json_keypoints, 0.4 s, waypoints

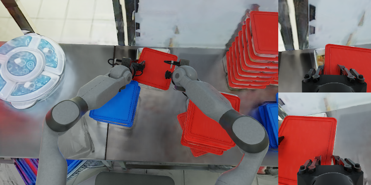R 736 -154 119, 48 13 -87, -3 -99 -16, 33. L 815 6 117, 72 -27 -64, -22 -96 16, 37. Camera 117 -35 1261, 41 3 -91, 7 -100 0
{"right": {"points": [677.6, -169.9, 223.4, 736.5, -128.4, 123.8, 734.8, -180.4, 115.2]}, "left": {"points": [728.6, 37.8, 193.3, 809.1, -21.9, 121.5, 821.7, 33.1, 112.5]}}

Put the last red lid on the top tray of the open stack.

{"right": {"points": [669.5, -172.1, 215.1, 728.7, -109.6, 119.6, 726.6, -200.4, 103.4]}, "left": {"points": [727.2, 39.5, 183.2, 802.5, -40.8, 115.3, 824.3, 51.6, 98.6]}}
